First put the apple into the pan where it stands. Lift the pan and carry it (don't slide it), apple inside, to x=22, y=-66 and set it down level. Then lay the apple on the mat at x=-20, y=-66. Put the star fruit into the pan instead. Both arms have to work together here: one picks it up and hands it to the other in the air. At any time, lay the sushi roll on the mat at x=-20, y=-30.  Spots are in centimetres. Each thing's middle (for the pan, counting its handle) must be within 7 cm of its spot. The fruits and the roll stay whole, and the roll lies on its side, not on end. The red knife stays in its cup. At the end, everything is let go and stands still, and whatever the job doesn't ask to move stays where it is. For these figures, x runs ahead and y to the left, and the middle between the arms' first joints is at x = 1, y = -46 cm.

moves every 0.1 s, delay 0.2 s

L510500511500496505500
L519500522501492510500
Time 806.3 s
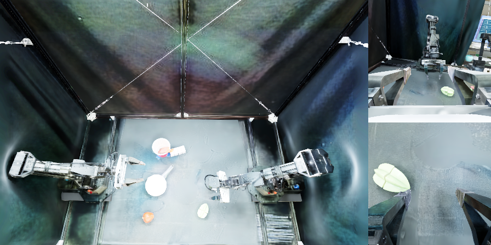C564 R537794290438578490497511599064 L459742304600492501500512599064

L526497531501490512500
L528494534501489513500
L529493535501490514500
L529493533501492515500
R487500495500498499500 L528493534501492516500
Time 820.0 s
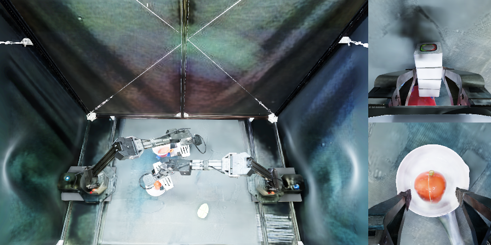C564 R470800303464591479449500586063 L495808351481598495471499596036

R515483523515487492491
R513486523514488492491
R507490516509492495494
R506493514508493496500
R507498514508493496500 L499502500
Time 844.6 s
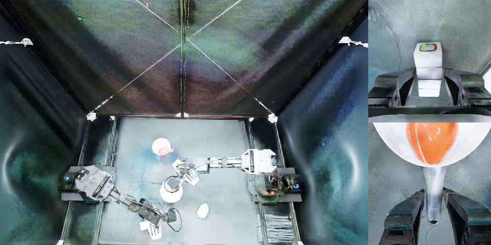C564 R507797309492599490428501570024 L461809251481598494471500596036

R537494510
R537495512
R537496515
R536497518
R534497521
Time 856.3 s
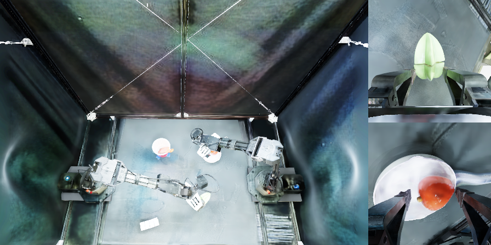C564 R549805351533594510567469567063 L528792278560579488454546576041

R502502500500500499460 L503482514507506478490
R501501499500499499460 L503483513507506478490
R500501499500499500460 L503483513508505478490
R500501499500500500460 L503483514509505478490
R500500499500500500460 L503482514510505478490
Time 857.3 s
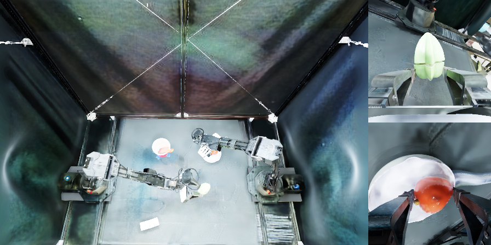C564 R550806352534594509568469567053 L528784290592538491494536593041

L500493516511499481490
L500494517511498481490
L500493517511497482490
L500496511507498488490
L499497510506498490490
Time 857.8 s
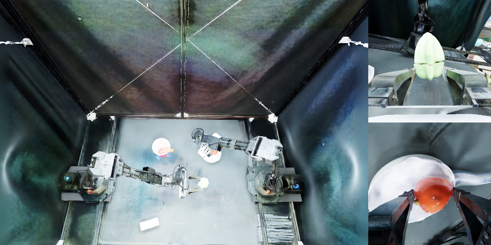C564 R550806352534594509568469567053 L528778297599510495503519598041

L499497510506498491490
L499499509505498491490
L500500507504498493490
L500500506503498494490
L500499506503498494490
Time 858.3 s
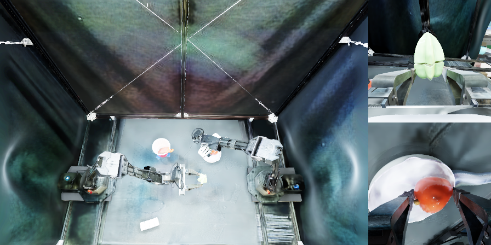C564 R550806352534594509568469567053 L528776302600493498502507600041

L500498508504498494490
L501497509504498494490
L501499506502498495490
L502498502501499497490
L503498500
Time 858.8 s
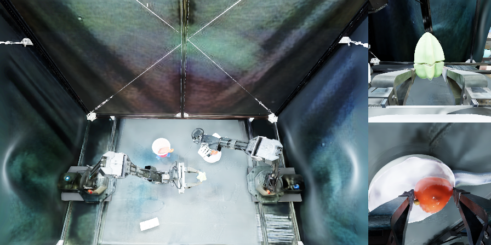C564 R550806352534594509568469567053 L527775305599484500500501600041

L503499499
L503499499
L503499499
L502500499
hold
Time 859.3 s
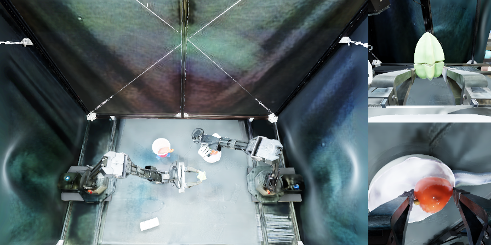C564 R550806352534594509568469567053 L527775306599483501499500600041

hold
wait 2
R500487499
R501473499
R503455494499500501490
R502441491500500504490
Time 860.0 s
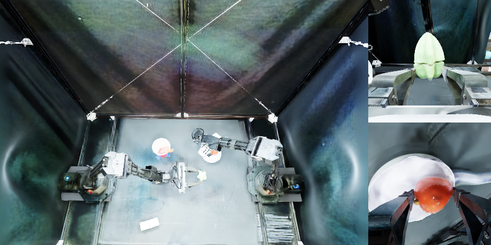C564 R551805351535593509567468567053 L528775306598482501499500600041

R507444481500500505490
R511452472499500505490
R516467466499499505490
R519477465499499504490
R520485465499500504490
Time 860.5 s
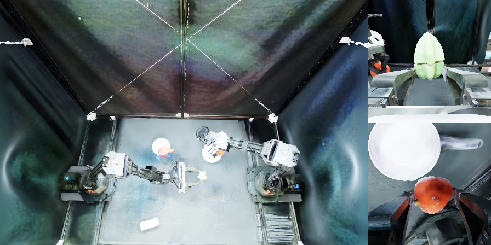C564 R556788345534594507568471567053 L528775306598482501499500600041

R520489465498500504490
R520494464498500504490
R520496464498500503490
R518498463498500503490
R517500462498500503490
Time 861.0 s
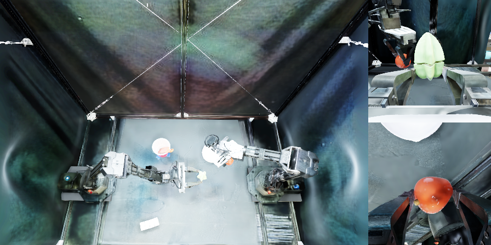C564 R565782330530595504568475569053 L528775306598482501499500600041

R514500461498500504490
R512500461498500504490
R509500459498500504490
R506501458497500503490
R501501457497499503490
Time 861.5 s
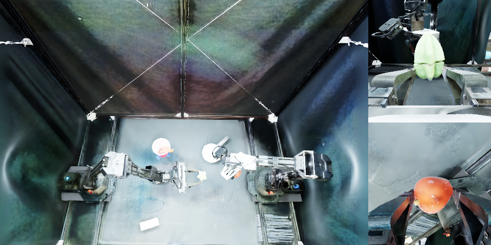C564 R574782312526597502570480569053 L528775306598482501499500600041

R499501458497499503490
R494501458497500503490
R491500458497500503490
R487501459497499503490
R482500459498499503490
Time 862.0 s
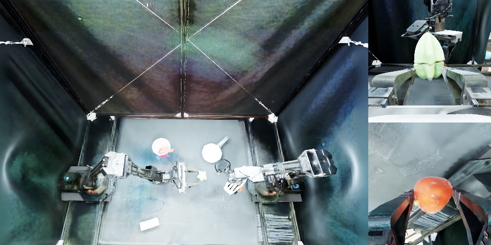C564 R575783294522597498571485569053 L528775306598482501499500600041

R477499460497500504490
R475499460497500504490
R473499461497500504490
R472500461497499504490
R472501461497500503490
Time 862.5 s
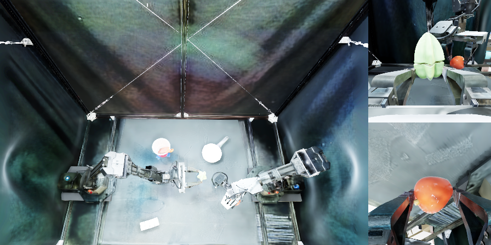C564 R570785280519598496571489570053 L528775306598482501499500600041

R472502461497500504490
R473506462497500503490
R473509463497500504490
R475513466497500503490
R478515469497500503490
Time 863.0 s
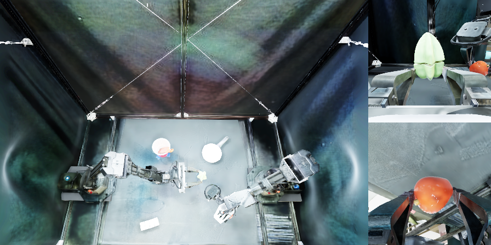C564 R559788263516598493571494570053 L528775306598482501499500600041

R482517476498500503490
R486518480498500503490
R490510486498500503490
R492510490498500502490
R494511493
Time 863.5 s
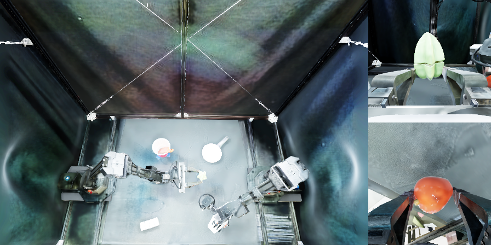C564 R553797254514599491571496570053 L528775306598482501499500600041

R495509494
R497509495498500502490
R499510496
R499509497
R500506497
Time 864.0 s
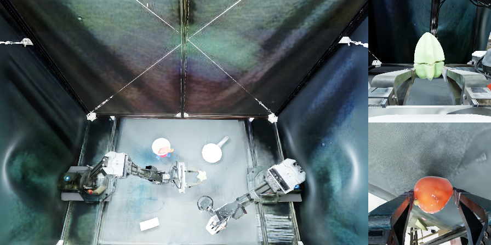C564 R551801252512599490571498570053 L528775306598482501499500600041

R500506498
R499506498
R499507498
R499506497
R499503498
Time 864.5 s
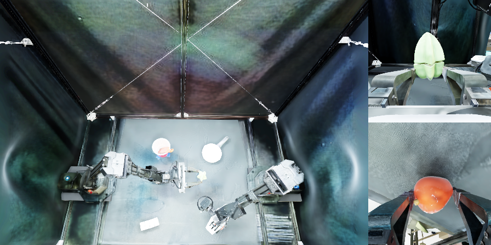C564 R551805252511599489572499570053 L528775306598482501499500600041

R500501498
R500500498
R499499497
R499499497
R499499497
R499499498
R499499498
hold
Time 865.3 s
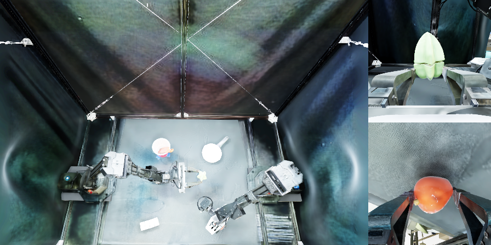C564 R551807252512599489572499570053 L528775306598482501499500600041

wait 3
R498499500
hold
hold
R497487503500500500514
R496473508500500500512
R494467514498498507510
R491466521496497515500
R492473525495497520500
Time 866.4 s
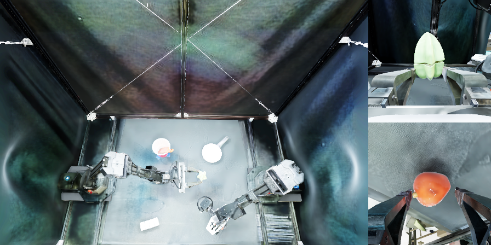C564 R552804252513599490571498571062 L528775306598482501499500600041

R495479526495496521500
R497483525497495521500
R496485525498495522500
R497487525499495522500
R496488524499495522500
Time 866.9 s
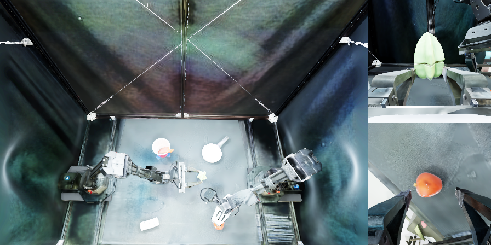C564 R548791261484597482560524576063 L528775306598482501499500600041

R497490525501494522500
R497491525502494522500
R497491524503495521500
R497492523503496521500
R497492523504496521500
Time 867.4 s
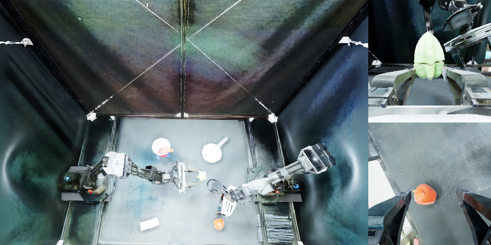C564 R547786269457587478542541581063 L528775306598482501499500600041

R498493524505496521500
R497492524507497521500
R498492524507497521500
R498492524509497520500
R497492525509499520500
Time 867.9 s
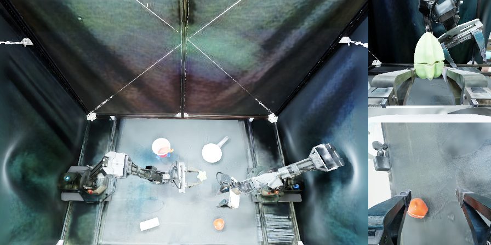C564 R545780279430568478517546587063 L528775306598482501499500600041

R498493525510500519500
R498492526511500519500
R498492527512501518500
R498491527514502518500
R498491528515503516500
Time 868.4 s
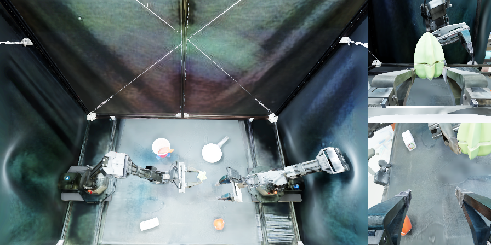C564 R543774288412545484501535594063 L528775306598482501499500600041

R498490528514504515500
R499496521508504509500
R499498518507504507500
R498500517508503505500
R498501517507504504500
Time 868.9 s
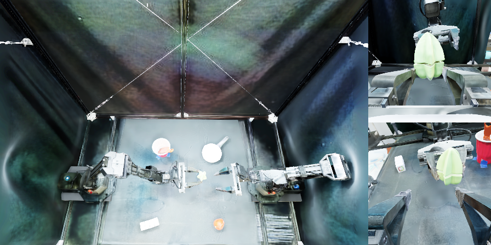C564 R542768298403524493497516599063 L528775306598482501499500600041

R496502514506503502500
R495503510504502501500
R494504511503503501500
R495503508502502500500
R494503506501501500500
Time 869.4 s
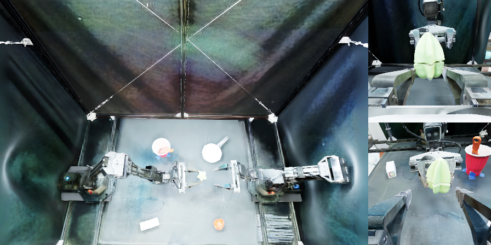C564 R540766303402518498499506600063 L528775306598482501499500600041

R492503505502501500500
R491503505502501500500
R491501503
R494501503
R496501502
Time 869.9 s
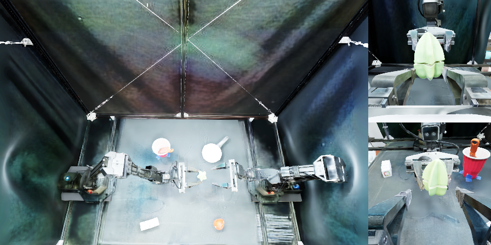C564 R537768305402518499499501600063 L528775306598482501499500600041

R498501502
R498501502
R498500501
R498501501
hold
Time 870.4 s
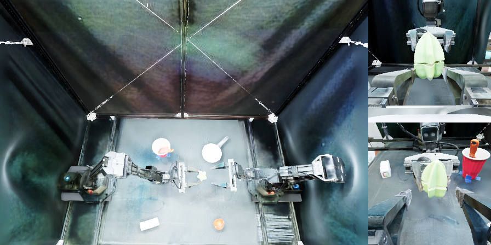C564 R537768305402518500500501600063 L528775306598482501499500600041

hold
hold
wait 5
R491499501
R481499503
R485499502
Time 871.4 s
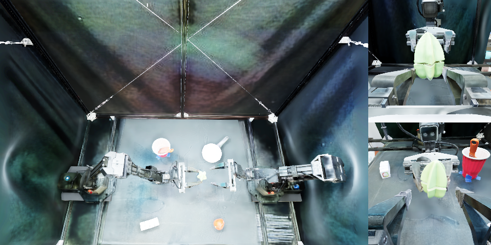C564 R536768305402518500500502600063 L528775306598482501499500600041

R485499502501500500500
R485501502
R488501501
R489501500
R490501499
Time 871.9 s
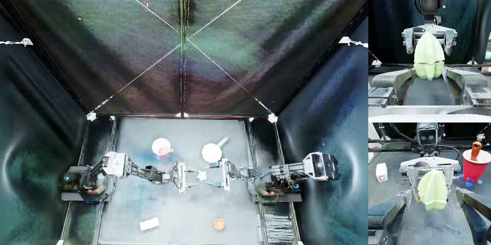C564 R529768306402518500501501600063 L528775306598482501499500600041

R490501498
R494500498
R494500498
R494501498
R492501498
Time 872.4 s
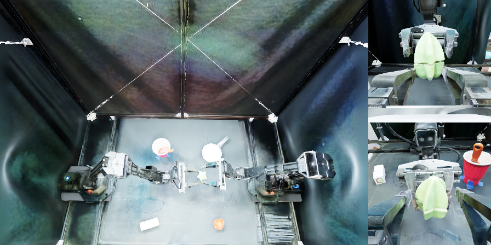C564 R524769307402519501501502600063 L528775306598482501499500600041

R493500498
R496500497
R499499497
R500499498
R501499498
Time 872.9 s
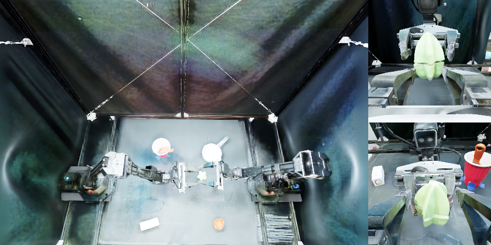C564 R522769307402519501501502600063 L528775306598482501499500600041

R501499498
R501499498
R501499498501499500460
R500498499501499501460
R501499500500500500460
R500498500500500500460
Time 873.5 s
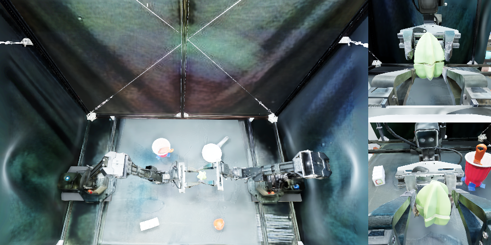C564 R522769306402518500500501600047 L528775306598482501499500600041

R500499500500500500460
R500500500500500500460
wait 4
L490502500500500500524
L480504500500500500524
R513499503501500499490 L474504500500500500519
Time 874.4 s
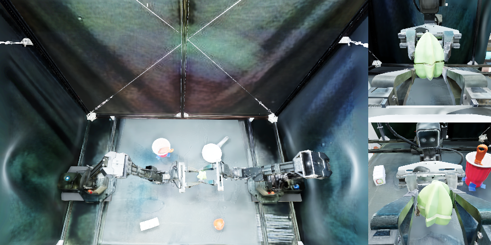C564 R522769306402519500500501600043 L528775306598482501499500600042

R525499504503501498490 L475500501
R530507514506504493490 L477497501
R529516522509507487490 L478497501
R524521528510508483490 L480496500
R520523528509508481490 L482497501
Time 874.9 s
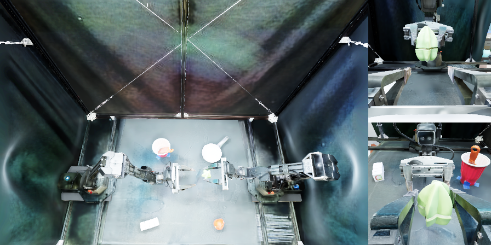C564 R528767308402521503502495600043 L518777305598483501499500600063

R516524527508506479490 L483494502
R511520526507505479490 L484494502
R508517526507505479490 L489495502
R507516525506504479490 L494497501
R506516523504503478490 L496497502
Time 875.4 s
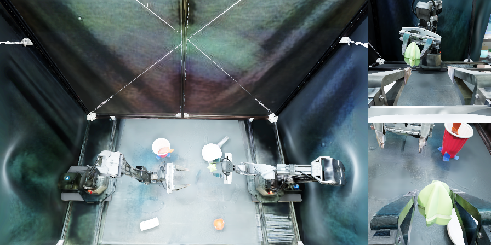C564 R536776319413546516506479598043 L512776305598482501499500600063

R506517523503502477490 L497499502
R505516523501502478490 L497498502
R505517522498503478490 L497499502
R505518521497502478490 L498498502
R505517520497501478490 L499498501
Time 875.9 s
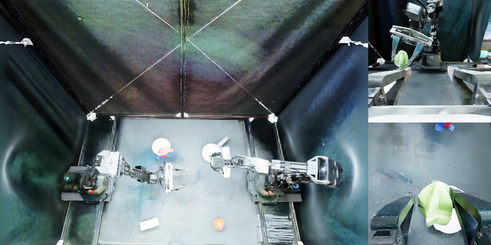C564 R539782329433570522500469595043 L511776305598482501499500600063

R505516520496500478490
R506517519495500478490
R506518519494500478490
R506518518493500478490
R505519517492499479490
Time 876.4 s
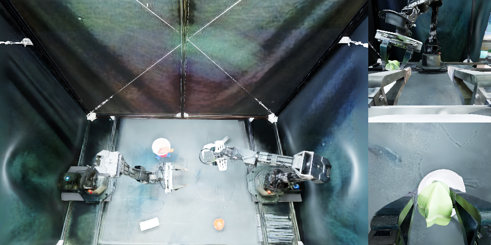C564 R541789337459589519490475596043 L511775305598482501499500600063

R506520517491499480490
R506521515490499481490
R505521514490499482490
R504521510492499486490
R503518507494499490490
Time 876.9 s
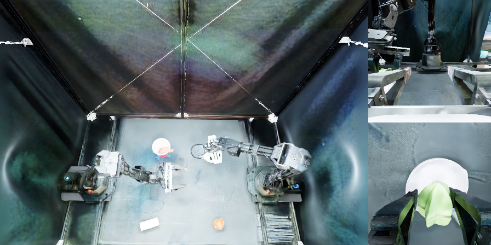C564 R543798344488599507481491598043 L511775305598482501499500600063

R502512505496500494490
R502510502497500497490
R501509501
R501509501
R501507501
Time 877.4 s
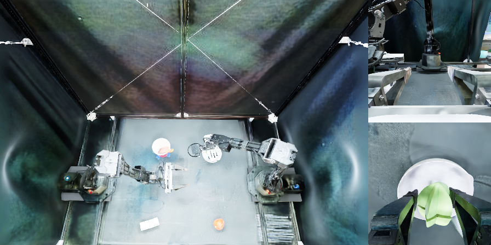C564 R543805346500600501479499598043 L511775305598482501499500600063

R503507501
R504509500
R504510500
R505509499
R506507499
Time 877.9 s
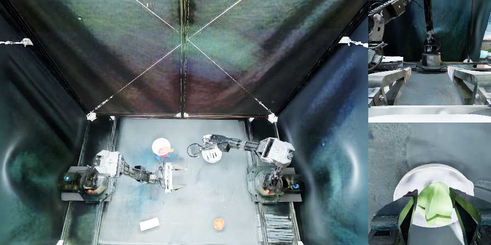C564 R542807347499600501479499598043 L511775305598482501499500600063

R506504499
R506504498
R507503498
R506503499
R505502499
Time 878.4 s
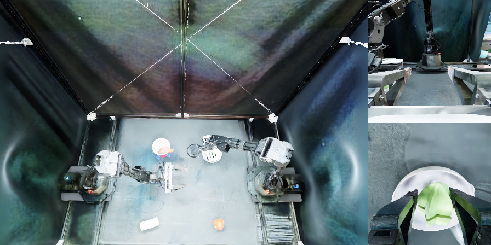C564 R542808347499600501479499598043 L511775305598482501499500600063

R503502499
R502501499
R502501499
R502501499
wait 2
R502489499500500500517
R502478499500500500517
R502462499501500501515
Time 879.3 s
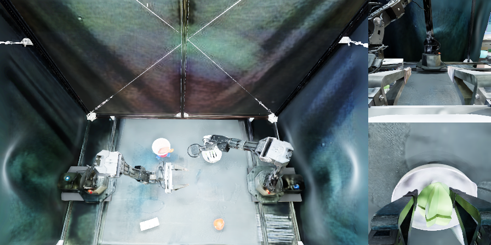C564 R543809347500600500479500598043 L511775305598482501499500600063

R501450499
R504444496502500503506
R509443494502500503506
R505460497502500503500
R498477501503500504500
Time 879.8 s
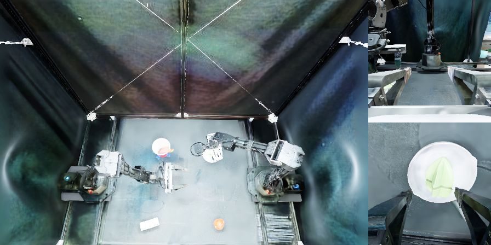C564 R548797344503600498479502598060 L511775305598482501499500600063

R494488503502500504500
R494491503502500503500
R494491504502500503500
R494492503502500503500
R494493503502500503500
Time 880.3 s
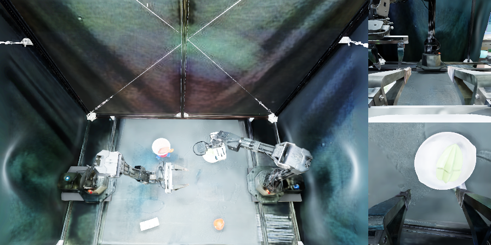C564 R551789343503600498479502598063 L511775305598482501499500600063

R496495503
R497497502
R498499501
hold
hold
